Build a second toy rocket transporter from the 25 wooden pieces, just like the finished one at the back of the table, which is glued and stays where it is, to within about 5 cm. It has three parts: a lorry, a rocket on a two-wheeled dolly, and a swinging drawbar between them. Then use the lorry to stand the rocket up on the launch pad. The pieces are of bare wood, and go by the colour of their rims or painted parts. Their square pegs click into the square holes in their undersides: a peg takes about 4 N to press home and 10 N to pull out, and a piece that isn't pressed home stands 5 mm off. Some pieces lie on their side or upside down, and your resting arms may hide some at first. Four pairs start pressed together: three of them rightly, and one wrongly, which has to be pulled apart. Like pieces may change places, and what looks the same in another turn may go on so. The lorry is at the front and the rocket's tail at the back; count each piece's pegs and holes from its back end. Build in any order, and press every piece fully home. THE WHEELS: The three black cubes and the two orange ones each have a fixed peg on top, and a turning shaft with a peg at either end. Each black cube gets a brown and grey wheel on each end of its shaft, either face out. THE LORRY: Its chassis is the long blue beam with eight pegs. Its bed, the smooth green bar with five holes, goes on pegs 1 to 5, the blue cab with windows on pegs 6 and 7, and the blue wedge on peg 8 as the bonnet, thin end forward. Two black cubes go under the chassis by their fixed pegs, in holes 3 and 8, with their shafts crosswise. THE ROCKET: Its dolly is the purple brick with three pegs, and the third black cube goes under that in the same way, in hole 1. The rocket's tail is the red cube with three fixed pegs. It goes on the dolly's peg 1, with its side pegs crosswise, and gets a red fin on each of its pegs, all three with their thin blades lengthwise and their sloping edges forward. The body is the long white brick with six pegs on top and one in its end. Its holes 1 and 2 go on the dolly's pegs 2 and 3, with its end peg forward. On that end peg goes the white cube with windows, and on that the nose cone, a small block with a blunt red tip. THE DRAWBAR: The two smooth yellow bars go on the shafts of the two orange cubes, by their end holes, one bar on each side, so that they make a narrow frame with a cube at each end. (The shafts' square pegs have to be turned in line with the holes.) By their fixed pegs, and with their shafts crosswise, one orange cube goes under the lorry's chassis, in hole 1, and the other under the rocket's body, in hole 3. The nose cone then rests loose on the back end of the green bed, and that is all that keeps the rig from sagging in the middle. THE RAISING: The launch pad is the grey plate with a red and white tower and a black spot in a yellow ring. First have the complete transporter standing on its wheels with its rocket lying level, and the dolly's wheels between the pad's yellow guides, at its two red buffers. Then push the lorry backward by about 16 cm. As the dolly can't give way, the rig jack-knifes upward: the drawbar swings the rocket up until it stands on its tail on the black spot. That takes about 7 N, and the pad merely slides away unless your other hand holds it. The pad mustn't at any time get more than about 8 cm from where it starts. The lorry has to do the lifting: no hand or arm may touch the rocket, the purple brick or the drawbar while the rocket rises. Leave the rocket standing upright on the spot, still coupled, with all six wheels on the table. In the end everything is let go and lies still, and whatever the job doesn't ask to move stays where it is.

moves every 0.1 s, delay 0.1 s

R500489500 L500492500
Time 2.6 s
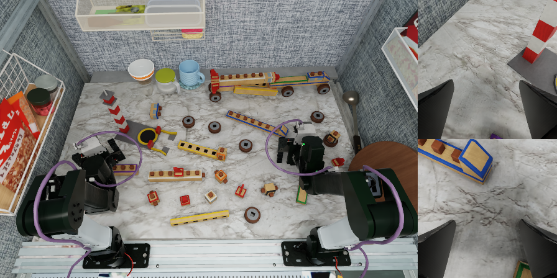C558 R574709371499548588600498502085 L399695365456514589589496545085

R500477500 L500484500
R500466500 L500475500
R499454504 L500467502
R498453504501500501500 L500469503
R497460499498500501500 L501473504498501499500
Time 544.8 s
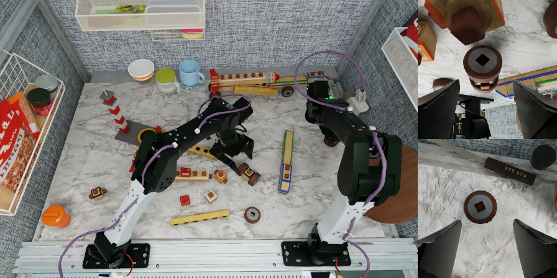C558 R612689377581555521523504403070 L526702350521597488568495573069

R502489509505491485500 L495491498
R502490508505492485500 L495491498
R502488508505493486500 L495491498
R502488508506494486500 L495491498
R502487508506495487500 L495491498
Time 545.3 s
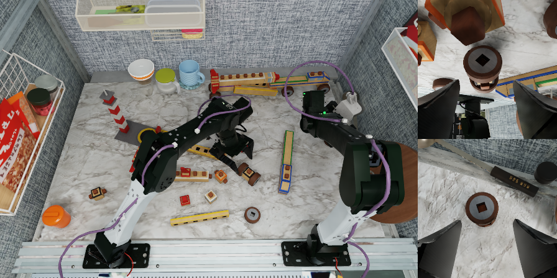C558 R612689377584543532534502406070 L526702350521597488568494573069

R502488507505496487500 L496491498
R501488507505497488500 L497491498
R501489507505497490500 L499491499
R501490506505498491500 L501493500
R503493506505499493500 L501497500
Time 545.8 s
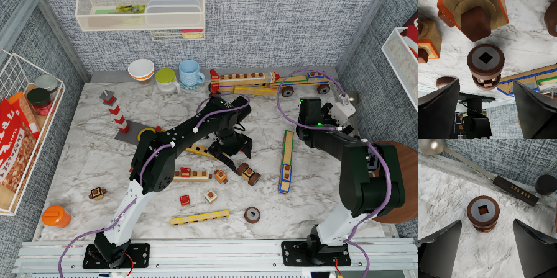C558 R612689377587532537540499408070 L524700350521597488569494572069

R504495506504499494500
R505499506504500496500 L502499501
R505502506503500497500 L502499501
R506505505502501498500 L502499501
R506507504 L502499501
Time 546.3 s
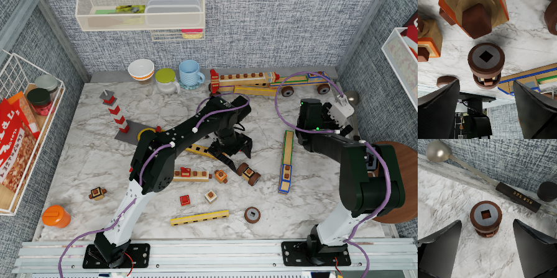C558 R612687378588527540541501409070 L524700350521597488569495572069

R505508503 L502499501
R504509502 L502499501
R504509501 L502499501
R504508501 L502499501
R504508500 L502499501
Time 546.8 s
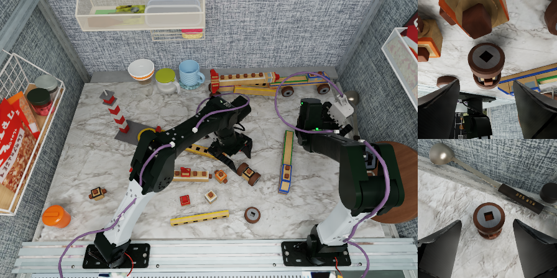C558 R612688379588526541542502409070 L524700350521597488569495572069

R504505500 L502499501
R504504500 L502499501
R504505499
R504505499
R504505499 L502499501
R504505499
R504505499
R503505499
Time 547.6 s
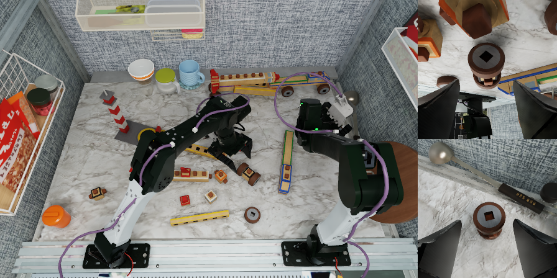C558 R613688380588526540542501409070 L524700350521597488569495572069

R503503499
R501501500
hold
hold
hold
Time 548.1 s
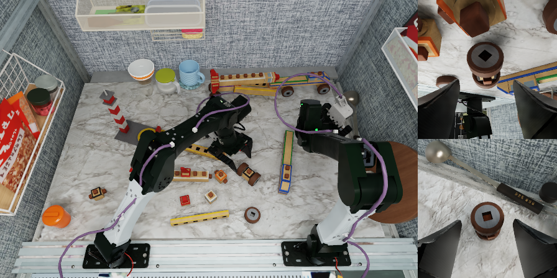C558 R613689379588526540541500409070 L524700350521597488569494572069

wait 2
R504507502
R507513504500501500500
R508514503
R508514503
R505510504501500500500
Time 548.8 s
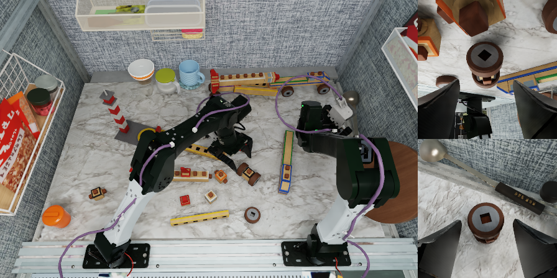C558 R616693380589526538539499408070 L525700350521597488569494572069

R504508506
R503508506
R503507505
R503507505
R503508505
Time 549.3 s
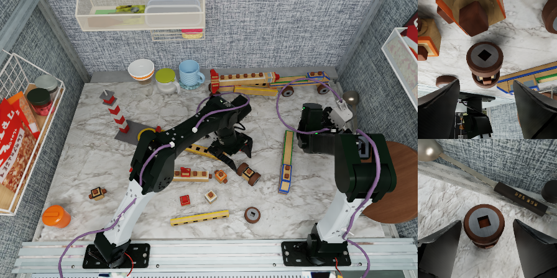C558 R618696380590525536538499407070 L525700350521597488569494572069

R501507505
R499505504
R498502504
R497501504501498502500
R497502504
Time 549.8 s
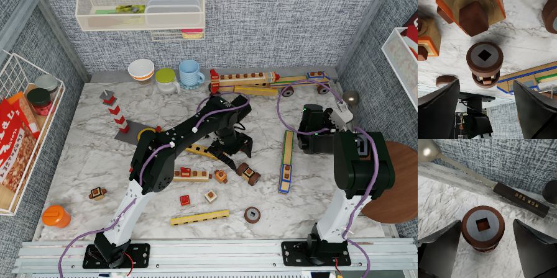C558 R619698380590524536537499407070 L525700350521597488569494572069

R497502504
R497502504
R497502504
R497502504
R497502504
R498501503
R498501503
R499500502
R499499502
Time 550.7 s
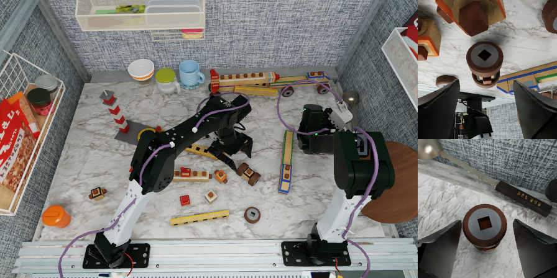C558 R619698381589525537538500408070 L525700350521597488569494572069

R499499502
R500499501
R500498501
R500498502
R500498501
R500498501
R500498501
R500498501
R500498501500500500460
R500498501500500500460
R500498501501500500460
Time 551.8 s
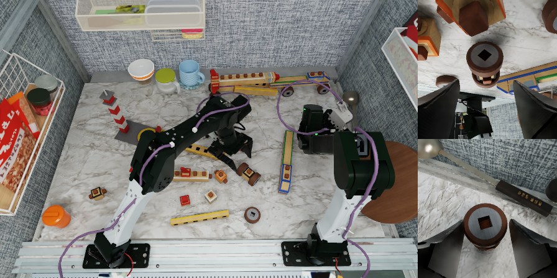C558 R618699381589526537539500408052 L525700350521597488569494572069

R500498502501500500460
R500498502501500500460
R500498501501500500460
R500486501500500500490
R499474500
R497472499494497501490
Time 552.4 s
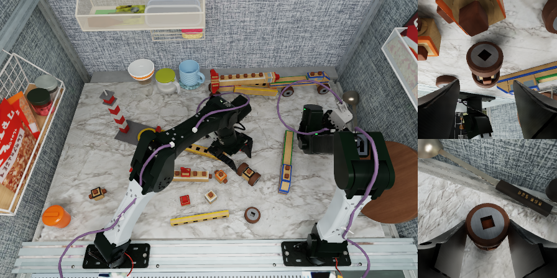C558 R618699381589526537539499408052 L525700350521597488569494572069

R494471498490494502490
R491475499487492503490
R489483497483490504490
R488490495480489504490
R487493493478488505490
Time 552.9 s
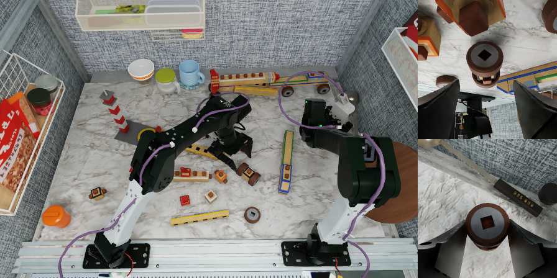C558 R616695380585535538545487411052 L525700350521597488569494572069

R487492494478488505490
R486490494478487505490
R486490494479487506490
R485491493478487506490
R485492492478487507490
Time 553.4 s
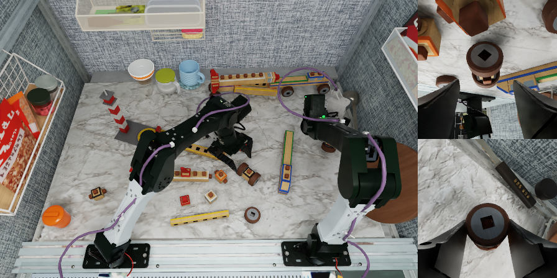C558 R612697377577552536557468424052 L525700350521597488569494572069

R485493492477487508490
R484497491476487508490
R484501490474487509490
R484505488473487509490
R484506486473487510490
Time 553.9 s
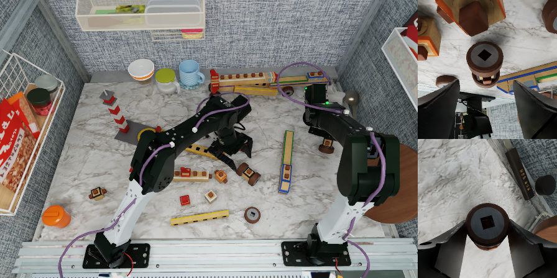C558 R608696376566568531570458442052 L525700350521597488569494572069

R484504485473487510490
R484503485474487511490
R484502486474488512490
R484502485474488512490
R484502484474488513490
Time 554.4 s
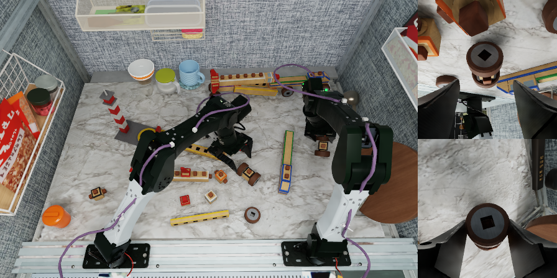C558 R601699373551585515583456466052 L525700350521597488569494572069

R484502482473489514490
R485501481474489514490
R486500480474490514490
R487499479476491514490
R488498480478492513490
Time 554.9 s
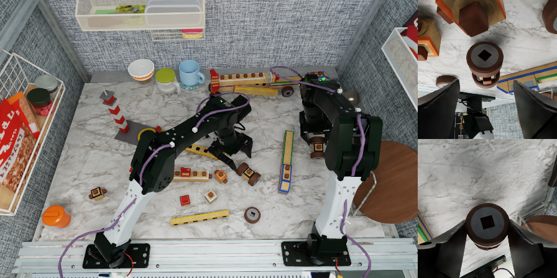C558 R596701372538592498591462484052 L525700350521597488569494572069

R489497481480493512490
R490496482481494511490
R491499484483495510490
R493502485485496509490
R495502485488496507490
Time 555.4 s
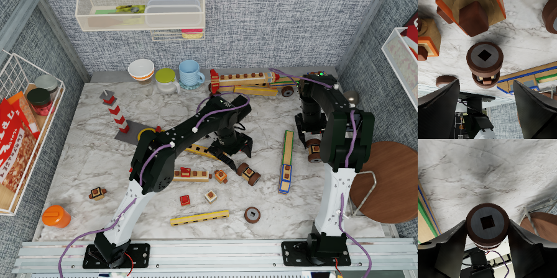C558 R593703369527595483596472496052 L525700350521597488569494572069

R497502488491497505490
R498501491494497503490
R499502492495498502490
R500504493496498502490
R500506493496498502490
